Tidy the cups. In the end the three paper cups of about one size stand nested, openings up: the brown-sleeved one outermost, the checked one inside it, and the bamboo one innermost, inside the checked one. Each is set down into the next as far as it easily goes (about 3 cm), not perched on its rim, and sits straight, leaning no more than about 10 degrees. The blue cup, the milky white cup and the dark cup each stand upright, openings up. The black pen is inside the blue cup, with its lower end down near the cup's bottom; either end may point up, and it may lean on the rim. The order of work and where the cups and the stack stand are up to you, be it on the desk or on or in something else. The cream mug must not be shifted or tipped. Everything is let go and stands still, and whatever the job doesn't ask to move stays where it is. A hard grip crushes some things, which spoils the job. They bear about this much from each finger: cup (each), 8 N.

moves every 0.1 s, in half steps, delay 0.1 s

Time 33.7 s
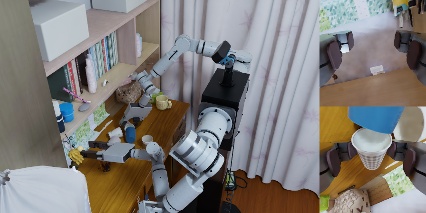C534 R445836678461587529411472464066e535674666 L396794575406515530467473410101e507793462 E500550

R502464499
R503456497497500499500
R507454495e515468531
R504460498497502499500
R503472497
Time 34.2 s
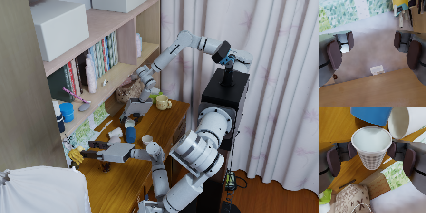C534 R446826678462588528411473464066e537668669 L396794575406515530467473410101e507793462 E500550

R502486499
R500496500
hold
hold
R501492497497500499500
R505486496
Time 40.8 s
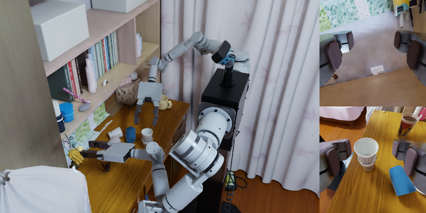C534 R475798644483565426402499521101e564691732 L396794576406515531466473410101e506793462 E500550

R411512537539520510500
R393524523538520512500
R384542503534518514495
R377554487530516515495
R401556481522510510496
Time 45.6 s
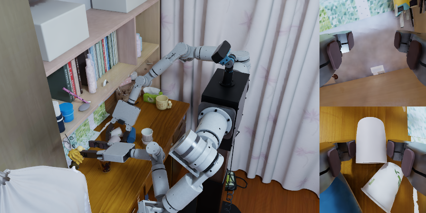C534 R425834636459584464411473538072e537697699 L396794576406515531466473410101e506793462 E500550

R505460502496504500500
R508456503495506498500
R506464504495506498500
R505474502495506498500
R503488501
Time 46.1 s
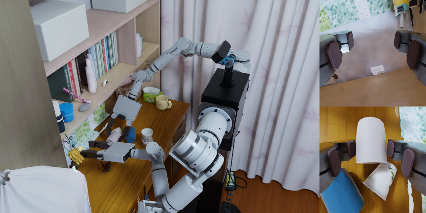C534 R427825637459583462413477543072e539691701 L396794576406515531466473410101e506793462 E500550

hold
hold
hold
R502492499497504499500
R505484496497506497500
R508476488485518489500
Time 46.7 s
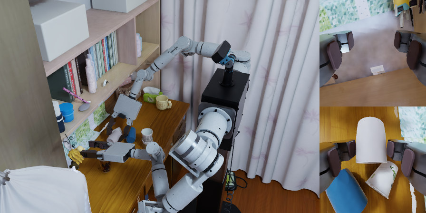C534 R428823636459583461414479546072e540689702 L396794576406515531466473410101e506793462 E500550

R509468481473532483500
R513482469462546472500
R513492458455558465500
R510508450451560460500
R511520448449558456500
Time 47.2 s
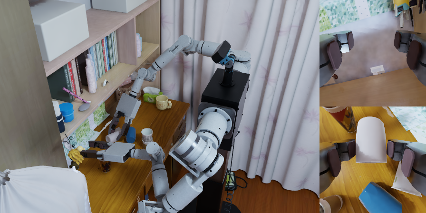C534 R431818626461577449445525580072e540690703 L396794576406515531466473410101e506793462 E500550

R510522452450556454500
R508518458451556451500
R509516464453554450500
R508512468453554450500
R507510475454552448500
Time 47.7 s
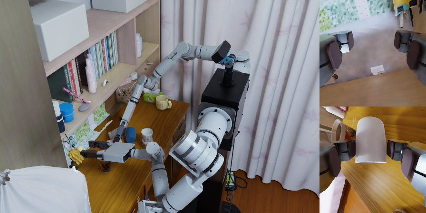C534 R432822616463567436513572568072e539701703 L396794576406515531466473410101e506793462 E500550

R507506480455550445500e493528488
R506504482457548444500
R505504487456548442500
R504500490456548441500
R506498493455546439500
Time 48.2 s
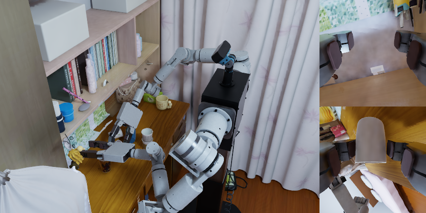C534 R434823611464556426575565513072e538709702 L396794576406515531466473410101e506793462 E500550

R505496496454544437500
R504498498455544434500
R504506498458540435500
R503514497458536437500
R503528497476520463500
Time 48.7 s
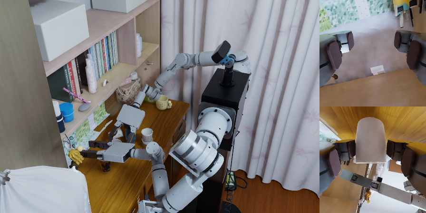C534 R434822611464545418592502460072e538719700 L396794576406515531466473410101e506793462 E500550

R504540498492508486500
R502536499498502494500
R502526499
R500516500
R501510497
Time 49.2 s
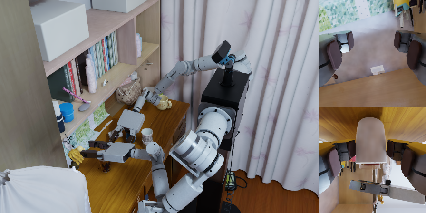C534 R435830611464544418590495458072e538728697 L396794576406515531466473410101e506793462 E500550

R499504498
hold
hold
hold
R501500502500500500533
R503500501500500500533
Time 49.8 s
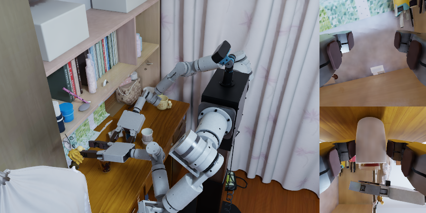C534 R435830610464544418591495458092e538730696 L396794576406515531466473410101e506793462 E500550

R501500502500500500510
hold
hold
hold
hold
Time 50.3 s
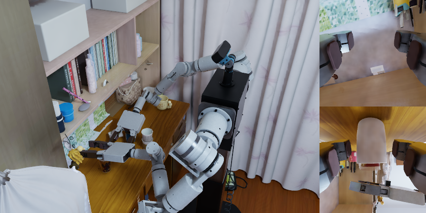C534 R434830610464544418590495458101e538728698 L396794576406515531466473410101e506793462 E500550

hold
R502490506
R506482510
R512454530
R518430547502502499500
R517424562506506493500
R515426572509508490500
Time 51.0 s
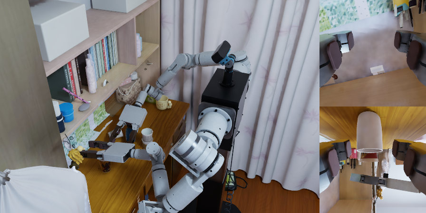C534 R439818618464546419590493456101e540713704 L396794576406515530466473410101e506793462 E500550

R505462563515514485500
R493500551522520480500
R493512557527526476500
R495512565530532472500
R499490591537538474500
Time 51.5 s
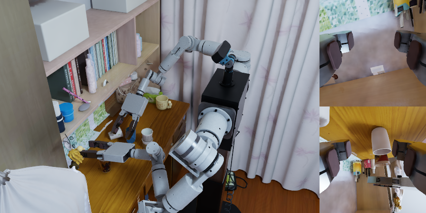C534 R439817635461567437577486438101e543687705 L396794576406515531466473410101e506793462 E500550

R506470612543542478500
R503468605539538484500
R499474596535532490500e503418368
R491500562526522494500
R483522533516512496500
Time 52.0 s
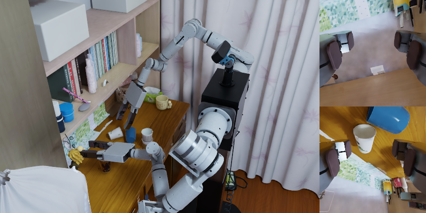C534 R439813662459589479547501412101e544661681 L396794576406515531466473410101e506793462 E500550

R486530513507506497500
R489526500
R495514498e495510509
Re500502511
hold
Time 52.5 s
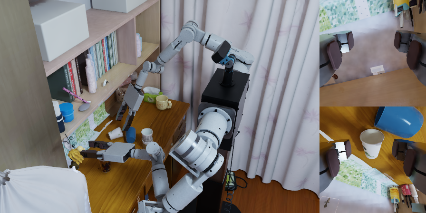C534 R437818664460590484544503410101e541664674 L396794576406515531466473410101e506793462 E500550

hold
hold
R491516495
R482532493500504500500
R476550489
R472562486
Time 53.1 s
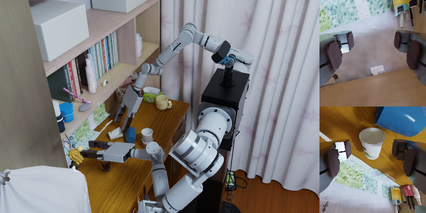C534 R433824662459590484543503410101e539669673 L396794576406515531466473410101e506793462 E500550

R474562489
R478558490
R488538492
R496520495
R497508499500500500495
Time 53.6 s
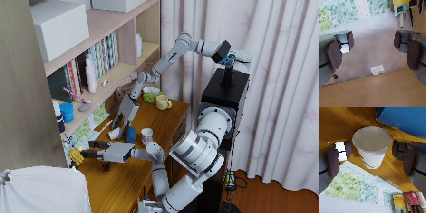C534 R428836660459590484543504410101e534681672 L396794576406515531466473410101e506793462 E500550

R498502501500500500495
R500500500500500500495
R500502500500500500495e501500513
R500500500500500500495e502500514
R502500499500500500495
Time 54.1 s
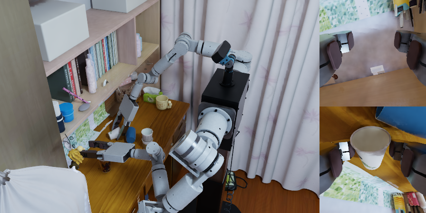C534 R428837660460590484543503410083e533682673 L396794576406515531466473410101e506793462 E500550

R498500501500500500495
R497500499500500500495
R501500502502500499505
R500502500500500500495
R497500499500500500507e501500513
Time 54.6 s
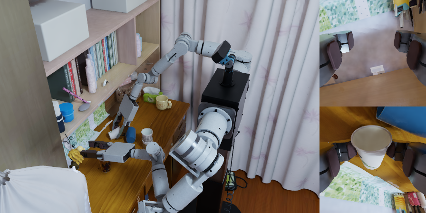C534 R428837660460590485543504410067e533682673 L396794576406515531466473410101e506793462 E500550

hold
R500500500500500500506
hold
hold
hold
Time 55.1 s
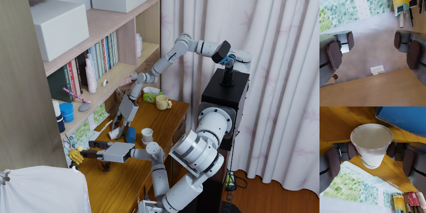C534 R428837660460590485543504410065e534682674 L396794576406515531466473410101e506793462 E500550

hold
hold
R500494500
R501490502
R503476501
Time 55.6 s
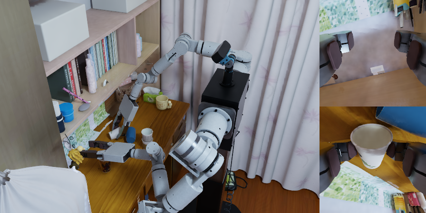C534 R427836660460590485543504410065e534681675 L396794576406515531466473410101e506793462 E500550

R505464502501498502500
R509456501501494502500
R514454496498492501500
R510464498498492501500
R508474499501492502500
